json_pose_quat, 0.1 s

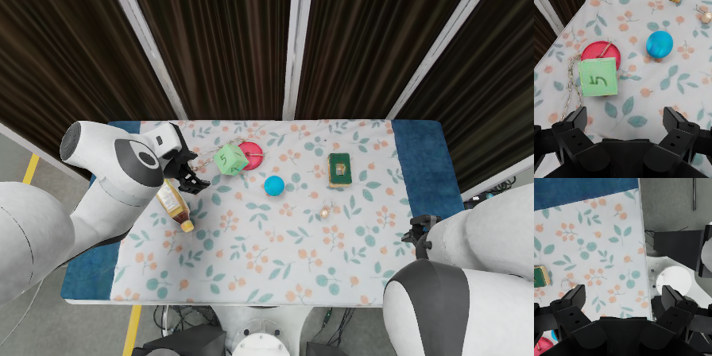R 324 -243 310, -1 1 -100, -100 0 1, 85. L 514 232 168, 29 -40 -87, -82 -58 -1, 85. Camera 231 -10 864, 38 8 -92, 15 -99 -3
{"right": {"position": [0.324, -0.243, 0.310], "rotation": [0.000, -0.707, 0.707, 0.004], "gripper": 0.085}, "left": {"position": [0.514, 0.232, 0.168], "rotation": [0.114, 0.859, -0.446, 0.226], "gripper": 0.085}}

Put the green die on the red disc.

{"left": {"position": [0.555, 0.227, 0.134], "rotation": [0.117, 0.868, -0.413, 0.248]}}
